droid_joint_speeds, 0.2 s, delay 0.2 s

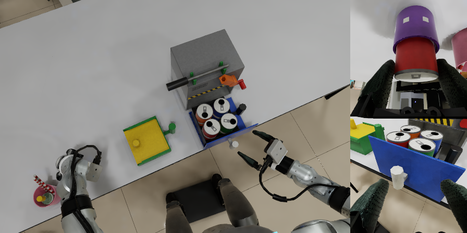R joints 22 -67 27 -15 48 -21 7, 245 -183 84, 80 51 -33, 54 -84 2, 74. L joints -81 66 -94 44 34 -24 -49, 372 367 80, 36 42 -83, -78 62 -3, 52. Camera 175 81 869, 28 -10 -96, -33 -94 0

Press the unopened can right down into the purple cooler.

[0.01, -0.01, 0.00, -0.02, -0.01, 0.01, -0.02, 0.00, 0.00, 0.02, 0.00, -0.03, 0.00, 0.01, -0.01, 0.85]
